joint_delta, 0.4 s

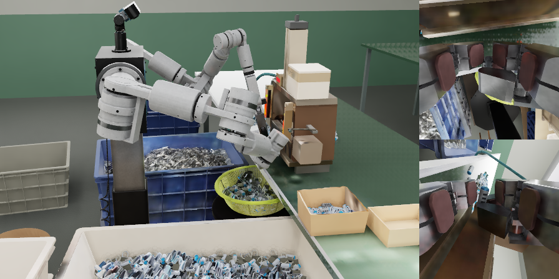R joints -13 66 -16 -73 21 -30 -51, 553 88 88, 20 97 -14, -22 19 96, 40. L joints -147 -106 134 -88 -31 119 -55, 587 75 87, 23 -18 -96, -19 -97 13, 17. Camera 84 -1769 769, 13 93 -34, 99 -14 0

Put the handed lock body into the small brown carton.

R500501499502498501503482 L499500501502498500499499
